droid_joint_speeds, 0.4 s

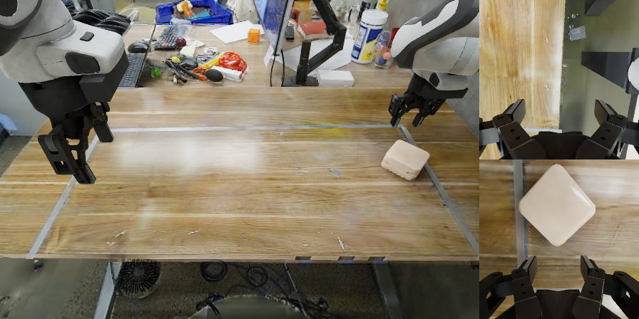R joints -17 36 0 -94 1 130 115, 657 -452 112, 0 0 -100, -4 100 0, 55. L joints 1 -41 0 -154 -1 112 45, 326 251 311, -1 -1 -100, -100 -2 1, 85. Camera 13 26 626, 70 0 -72, 0 -100 -1

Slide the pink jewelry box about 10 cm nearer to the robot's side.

[0.00, -0.01, 0.00, 0.00, 0.00, -0.01, 0.00, 0.36, 0.00, 0.00, 0.00, 0.00, 0.00, 0.00, 0.00, 0.00]
